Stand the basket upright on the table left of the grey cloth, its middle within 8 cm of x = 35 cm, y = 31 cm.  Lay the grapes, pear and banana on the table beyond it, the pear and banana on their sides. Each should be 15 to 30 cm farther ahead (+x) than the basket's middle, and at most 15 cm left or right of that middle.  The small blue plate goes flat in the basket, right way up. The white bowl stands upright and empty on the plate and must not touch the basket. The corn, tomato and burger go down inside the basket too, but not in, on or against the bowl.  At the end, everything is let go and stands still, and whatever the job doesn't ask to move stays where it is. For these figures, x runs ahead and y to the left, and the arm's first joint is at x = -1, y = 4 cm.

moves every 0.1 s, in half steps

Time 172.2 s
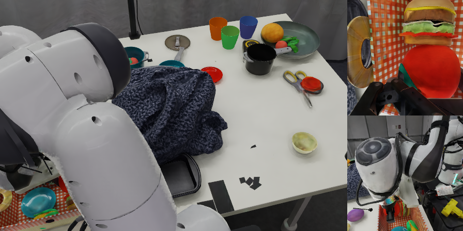C548 R427724389535594507409535477072e461573330

R496524508
R496522508
R496520508
R496522508
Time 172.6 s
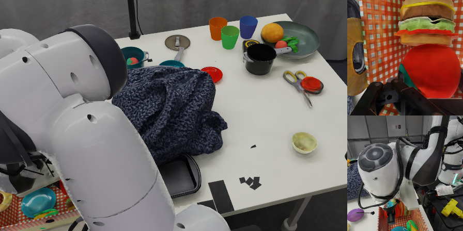C548 R427727388535594507409535477072e460575331

R498524508
R498518508
R497512510
R495508510
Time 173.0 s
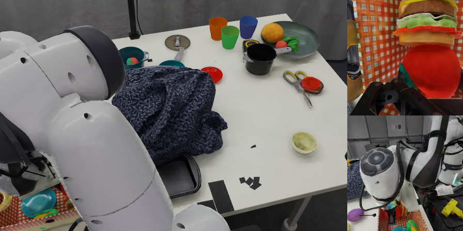C548 R427729388535594507409535477072e459576332

R495504510
R495504510
R495504510
R496504508504498502516
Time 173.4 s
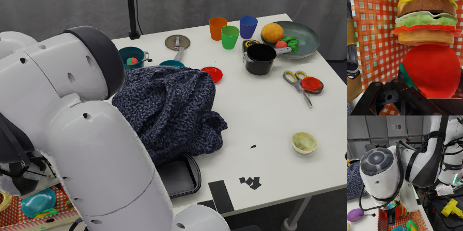C548 R427729389534594508409535477072e459576332

R498502504502498500517
R498500500502498500517
R498500498500498500510
hold
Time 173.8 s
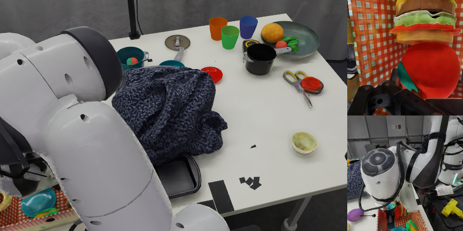C548 R427729390533594509409534477089e458576332

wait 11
R498478498
R494458498
R492438498
R490420493
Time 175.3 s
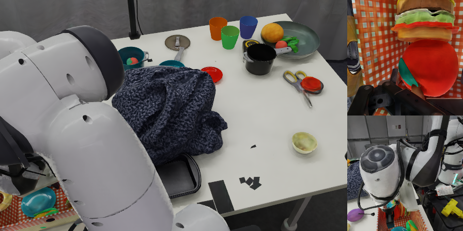C548 R426726390533594510409534477088e459575331

R491410489
R491408485
R493406482
R495404482
